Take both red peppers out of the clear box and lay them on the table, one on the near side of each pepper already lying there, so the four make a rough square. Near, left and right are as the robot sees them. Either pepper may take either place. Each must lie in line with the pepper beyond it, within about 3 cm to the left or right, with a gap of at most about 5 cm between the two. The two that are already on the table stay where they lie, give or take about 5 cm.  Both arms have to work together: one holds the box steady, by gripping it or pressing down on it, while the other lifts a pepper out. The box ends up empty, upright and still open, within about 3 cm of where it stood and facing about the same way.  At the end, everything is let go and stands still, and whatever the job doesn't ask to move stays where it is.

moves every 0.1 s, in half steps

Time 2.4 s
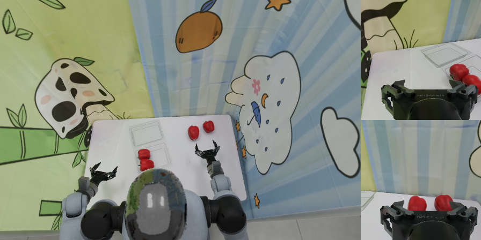C561 R538784370481531593598498520102e570756211 L400782332517561577598498480102e407732184

R474500495491496503500 L509508497499498487460
R449500491480492509500 L520518494495494475460
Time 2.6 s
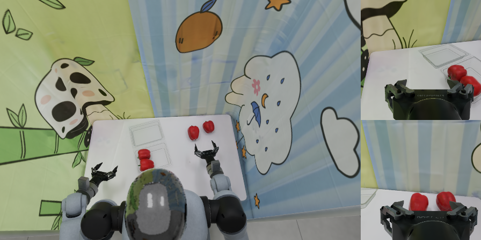C561 R535786369479537591598501522102e570757212 L402783331520561577598492481084e407732184

R429488492476488511500 L522524492492492471460e484488499
R424486492475488513500e521526549 L520520494494494472460e471476498
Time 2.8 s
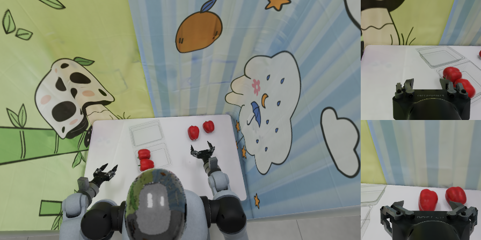C561 R528786368474545586597507525102e571759215 L404784331525560576597481484056e406731184

R440484497482490510500e530518546 L513520492495496482469
R441488495482488505500 L512518493495494482481
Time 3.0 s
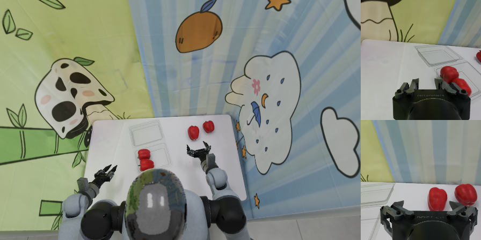C561 R522785367470550581595512528102e575761221 L406786330527559576596474486035e404730184

R433492493477488509500 L519518493495494478493e477482499
R441488495483490508500 L515516495498496482500e464470501
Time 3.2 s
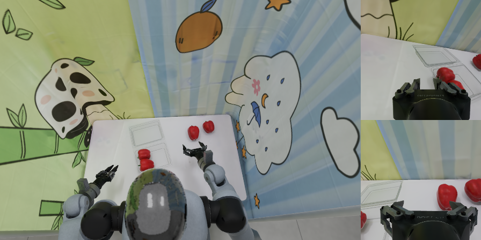C561 R516785367465555576594519529102e583761230 L408787330530558576593467488031e403729184

R444496490479486503500e630470634 L513522492495496482500
R429496488476486508500e599472645 L517520492494494477500
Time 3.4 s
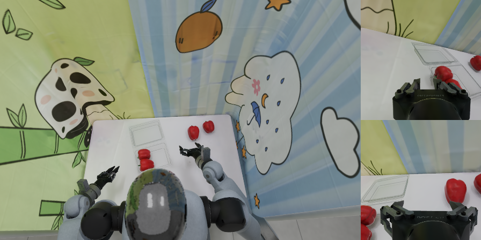C561 R510785365460561569592525531102e595759242 L409789329533557575591460490031e401727184

R447490497483488504500 L515516495495496482500e471480505
R444494495482488505500 L515516495495496482500e458472506
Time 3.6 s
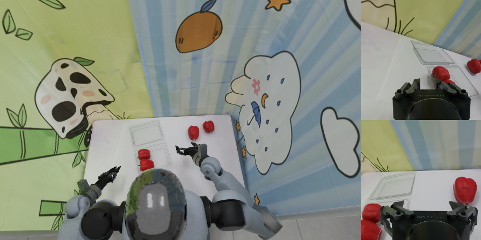C561 R504785364456564563590529533102e600758254 L411790329536555575588453492031e399726184

R433498493476488508500e522490614 L517522492492496478500
R447496497482490505500e515488598 L513520494496496481500
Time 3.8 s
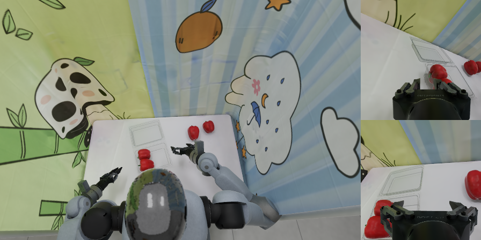C561 R497785363452568555587535533102e601757264 L413792328539554574585447495031e396725185

R450496501483492501500 L514518497496496481500e473486509
R436500492476494501500 L518518498495494478500e465482510
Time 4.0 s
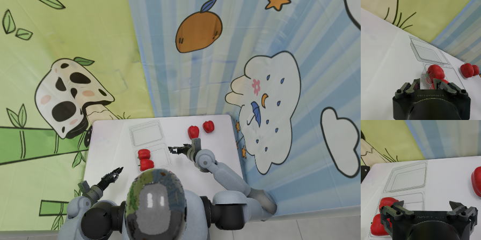C561 R492785361450572548587538532102e600757273 L415793328542552575580440497031e394724186

R442492498482494502500e477500595 L513522494495496482500
R443494496481496492500e458502606 L514520497494494480500
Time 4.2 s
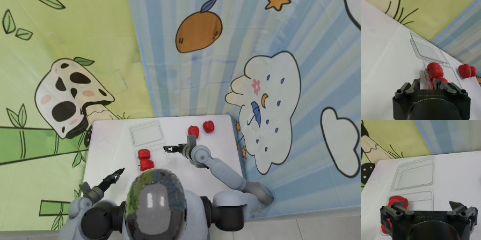C561 R486785360450576542586540531102e596758283 L416795328544550574576435499031e392723187

R441500495476500482500 L518518502495494478500e474498514
R435490498483498489500 L516516501496496481500e466488516
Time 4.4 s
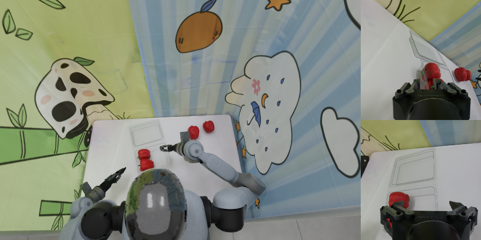C561 R480785359455582535589537528102e588760294 L418796328546548575570429502031e391724188

R437494498482500488494e436484606 L513522499495496482500
R436506492475502484494e440456630 L516522501495494478500
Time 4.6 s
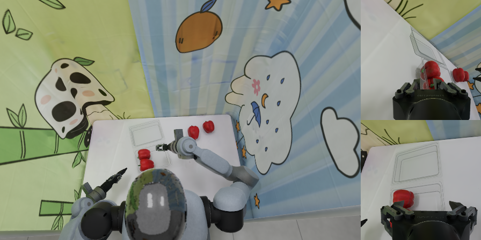C561 R474785358458587528590536524100e582758304 L420798328548546575565424504031e389724189

R442498501483498486495 L514518504496496481500e480504516
R447508501481498485500 L511518505495496482500e473502520
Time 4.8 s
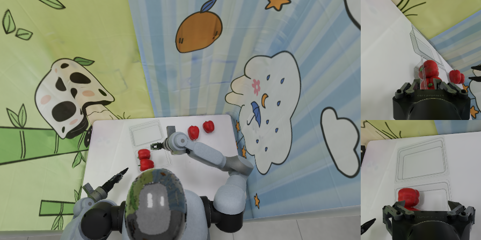C561 R468786357462590521592533522097e576752316 L421800329550543575559420506031e387725191

R440518497476500482500e448404621 L515520507494496480500
R450514508484500485500 L513520506496496481500
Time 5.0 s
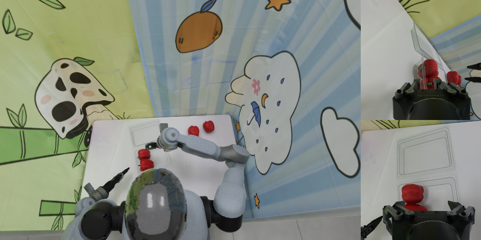C561 R462787356467594513593530520096e571744327 L423802329552541575553416508031e386726192

R457518508485502486500 L510516507496496483500
R461526498482502488500e445450552 L509514508495494482500e477504521
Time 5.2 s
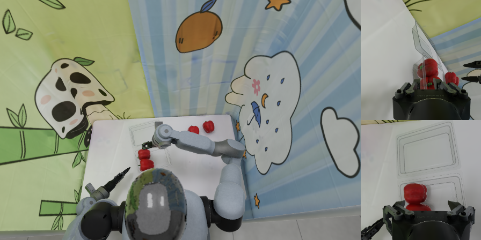C561 R458789355471595507595527517096e566739332 L424803330554538575548413510031e385728194

R463520502484500487500e448450547 L511512509496496483500e470500524
R472518506488502490500 L508514505498498489500
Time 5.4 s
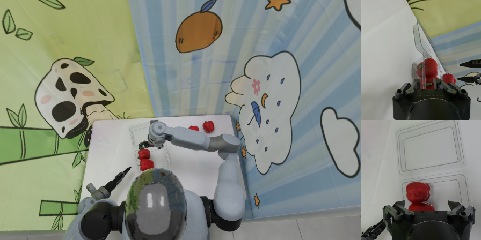C561 R454791355475597502596524516096e561735336 L425804331555536575543410512031e383728196

R476516504493502493500 L507512507497498493500
R483516501493500496500e479464525 L505510510
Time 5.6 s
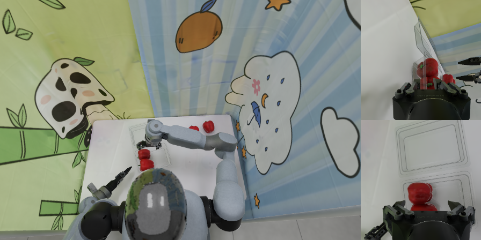C561 R452793355477597499596523515096e557733338 L426805332555536576541410513031e382729197

R486512500495500497500e487452527 L505508510e482502517
R492508509 L506508506e479498517
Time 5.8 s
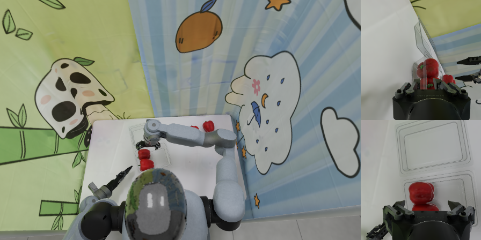C561 R451794355478597498596522515096e556729340 L426806333555536576541410513031e381729198

R490508501497500498500 L504508505501500498500
R488508500e487470516 L504508505
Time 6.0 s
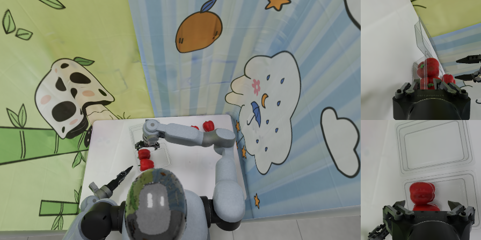C561 R449795355478597497596522515096e555728341 L427806333555535576540409513031e380730199

R489508502e488464518 L503506507
R494506506500500496500 L505506508
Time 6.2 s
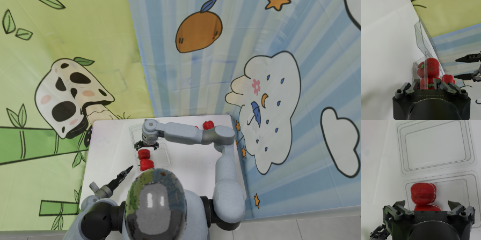C561 R449795355479598497597522515096e554725343 L428807333555535576540409513031e380730199

R496506500 L501504506e489498510
R496502500 Le488494507
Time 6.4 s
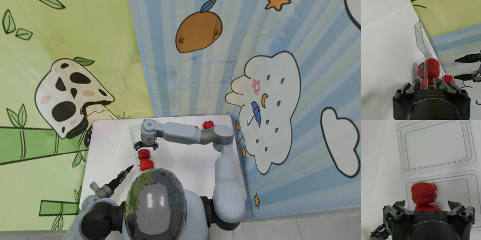C561 R448796355479598496597521515096e553724343 L428807334555535576540409512031e380730200

hold
hold
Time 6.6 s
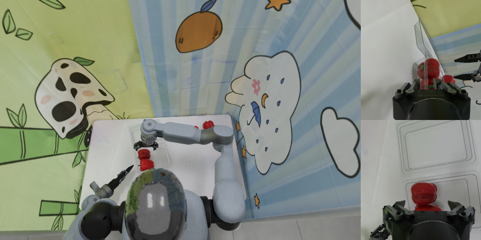C561 R448796355480598496597521515096e553724343 L428807334555535576540409513031e379730200

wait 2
R496520500500496500500 L506504506
R492540497500492500500 L509508515
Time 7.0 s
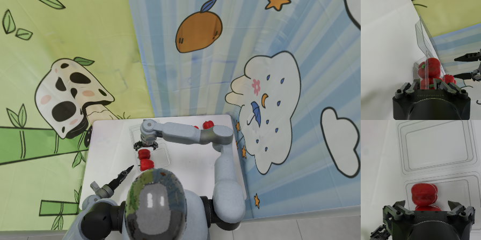C561 R447798355480598496596521516096e552725343 L428808335555535576540409513031e379731201

R489558495498492499500 L513508525
R489560495498494499500 L511508524
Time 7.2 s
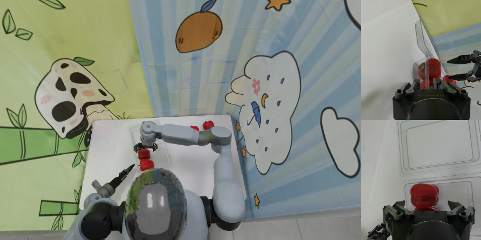C561 R446803355480598495596521519096e551727342 L429809337555535576540409513031e379733202

R492546495 L511506516
R493536496 L509506515
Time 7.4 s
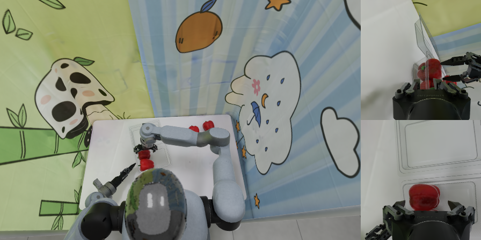C561 R446808355480598495596520519096e550729342 L431810338555535576540409513031e380735203

R492532497e494504498 L509506515
R493530496e494504498 L507504514
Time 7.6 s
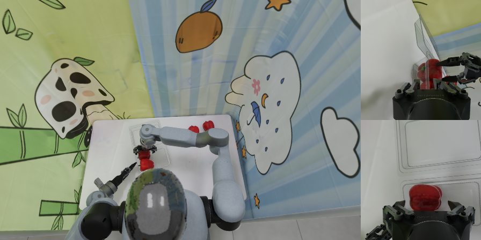C561 R445811354480598495596521520096e549729341 L431810340555535576540409513031e380736204

R497524498 L505504510e494506513
R496514500 L502502508e493502510
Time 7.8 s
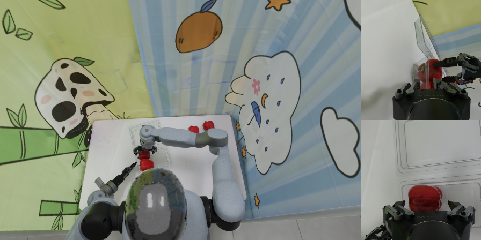C561 R444813354480598495596520520096e548730341 L432811340555535576540409513031e380736205

R497514498 L503502507
R496514500 L505502508
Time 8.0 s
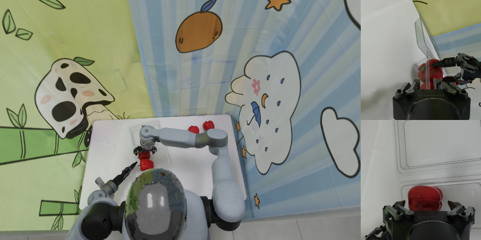C561 R444814354480598495596520519096e548730341 L432811341555535576540409513031e379737206

R497514498 L505502508
R497514498 L503502509
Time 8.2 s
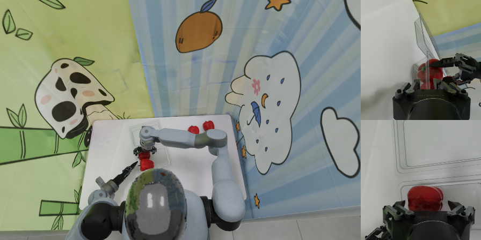C561 R444815354480598495596520519096e548731341 L433811341555535576540409513031e379737206

R497514498 L502502508
R497512498 L503500507
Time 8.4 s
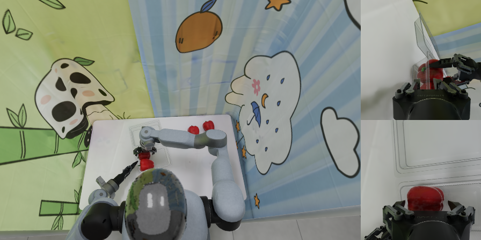C561 R444816354480598495596520519096e547731341 L433811342555535576540409513031e379738206

R498506499499498502460 L502500504498500499470
R498502499499498502460 L501500503498500499469
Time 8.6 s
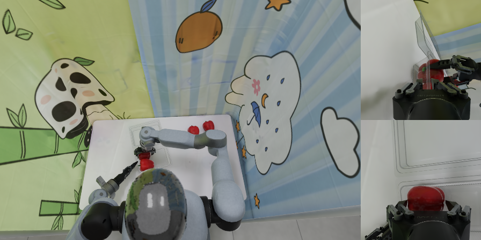C561 R443816354480598494596521520082e547731341 L433811342555535576540409513014e379738207

R500502500500500500463 L501498503500500500480
R502502501500500500474 L499500502502500501494
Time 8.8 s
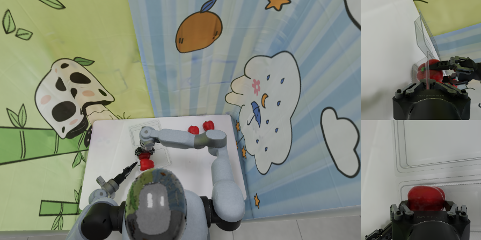C561 R443816354480598494596521520077e547731341 L433811342555535576539409513007e379738207

R502502501500500500474 L499500502502500501494
R500502500500500500474 L499500502500500500494
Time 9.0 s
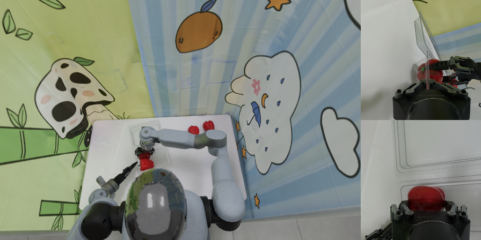C561 R443816354480598494596521520076e547731341 L433811342555535576540409513007e379738207

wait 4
R507476504
R511450509
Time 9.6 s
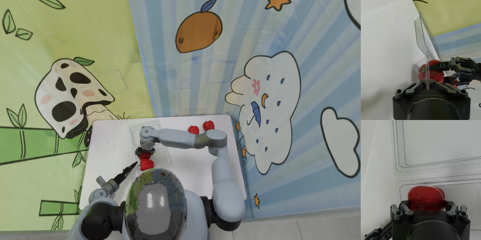C561 R445815354480598494596520520076e548730341 L433811342555535576540409513007e379738207

R517418518
R517404521
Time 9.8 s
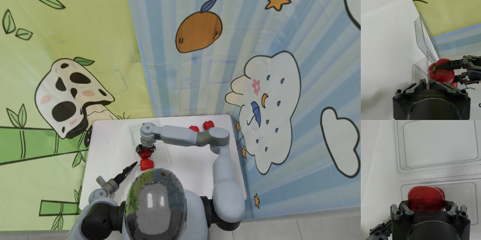C561 R447807356481598494596520519076e550727342 L433811342555535576540409513007e379738207

R531398525
R542398527
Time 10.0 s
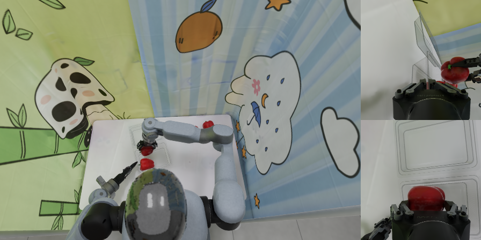C561 R450798358480598494596520520076e554723344 L433811342555535576540409513007e379738207

R527436520
R506474509
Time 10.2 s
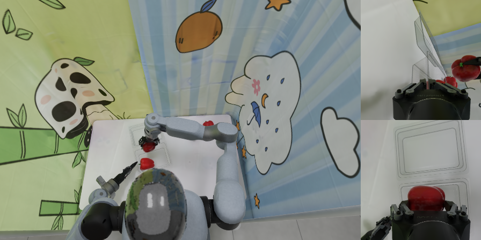C561 R453792361480598495596521519076e557720344 L433811342555535576540409513007e379738207

R497496493
R499496494
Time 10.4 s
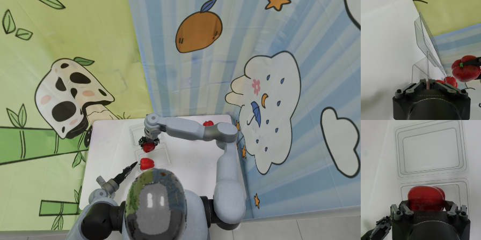C561 R453792360480598495596521520076e557720344 L433811342555535576540409513007e379738207

R498496496
R498496499
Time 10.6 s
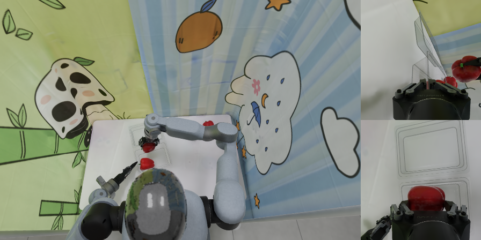C561 R453792360480598494596521520076e557720344 L433811342555535576540409513007e379738207

hold
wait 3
R527500506500496500490
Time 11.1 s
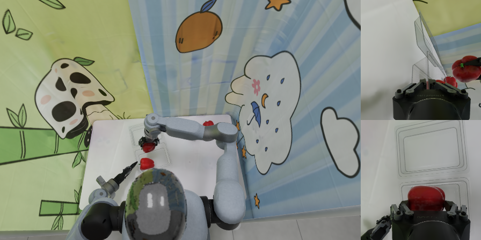C561 R453792360480598494596521521076e558720344 L433811342555535576540409513007e379738207

R556500513500492500490
R575500520500492500490
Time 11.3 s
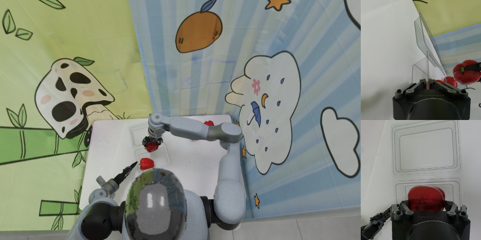C561 R460792361481598493595521524076e563719344 L433811342555535576540409513007e379738207

R573498519502492501490e566464493
R568498516502492501490e563456495
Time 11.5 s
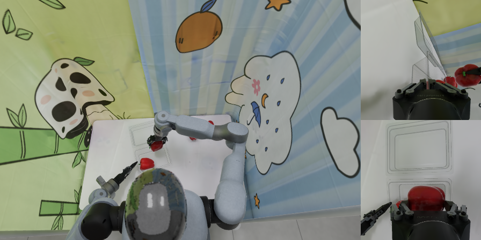C561 R466792363480598493594521527076e569716343 L433811342555535576540409513007e379738207

R572500518501492498490
R573502516500492500490
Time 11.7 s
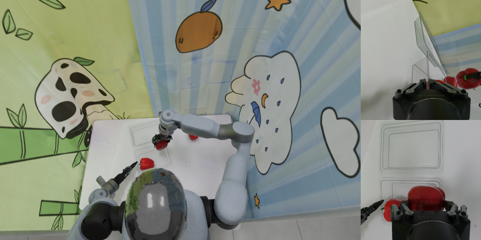C561 R473792364480598493593521531076e575713342 L433811342555535576540409513007e379738207

R575500517500492500490
R551500514e538456493
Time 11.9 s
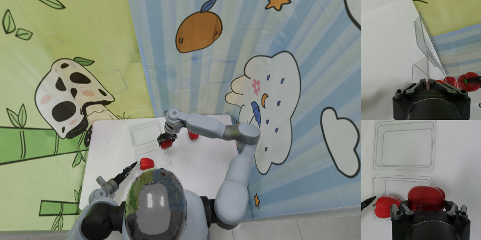C561 R480792366480598492592521533076e580710340 L433811342555535576540409513007e379738207

R548500514500494500490e531412503
R564500515501490498490
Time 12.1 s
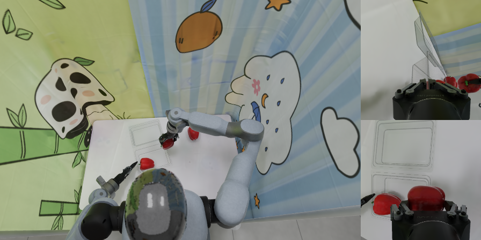C561 R483792366479597490590523536076e581698341 L433811342555535576540409513007e379738207

R588500526502492497490
R570500524504494493490
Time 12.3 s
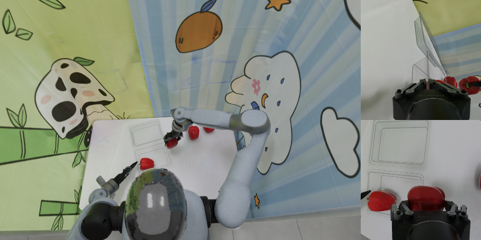C561 R490792368479597490589523538076e580679341 L433811342555535576540409513007e379738207

R573502523503498492490
R567502515501498498490
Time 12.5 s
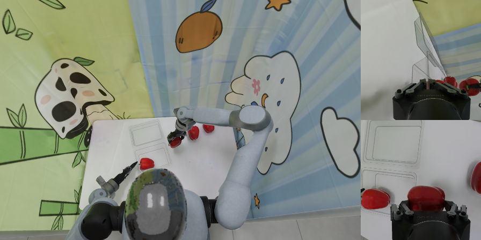C561 R495792369480597490589523539076e578668340 L433811342555535576540409513007e379738207

R586500525503498495490
R556500513e475438486
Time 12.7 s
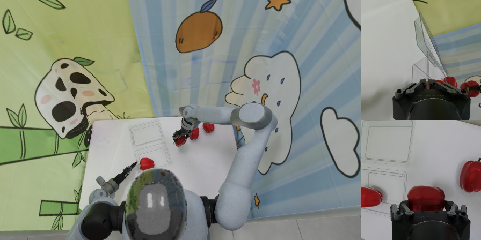C561 R502792371480598490589522540076e576661338 L433811342555535576540409513007e379738207

R558502514
R565500518
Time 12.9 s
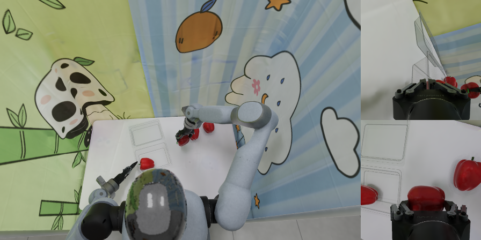C561 R507792372481598490589522541076e574656337 L433811342555535576540409513007e379738207

R578502519e492460483
R554500516
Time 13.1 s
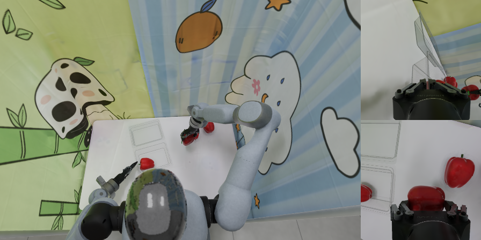C561 R514792373481598490589521540076e574653335 L433811342555535576540409513007e379738207

R553500518
R562498519e500480488
